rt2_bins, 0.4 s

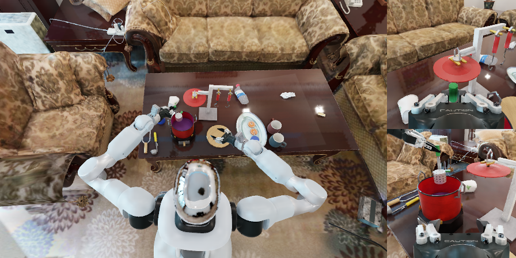R 543 -103 228, 56 68 -47, 77 -64 0, 69. L 678 167 294, 74 -48 -48, -55 -83 -1, 16. Camera -91 8 1405, 48 2 -87, 6 -100 1

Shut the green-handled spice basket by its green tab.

0 128 127 128 128 128 128 78 130 130 103 128 128 128 255
